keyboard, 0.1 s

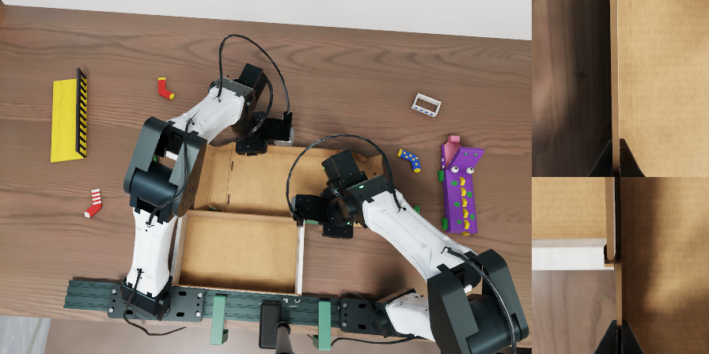R 140 882 184, -23 97 1, 7 0 100, 2. L 1 904 370, 33 94 -9, -7 -7 -99, 3. Camera 925, 1 95 31, 100 -1 0

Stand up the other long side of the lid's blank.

R> x2 L> x3
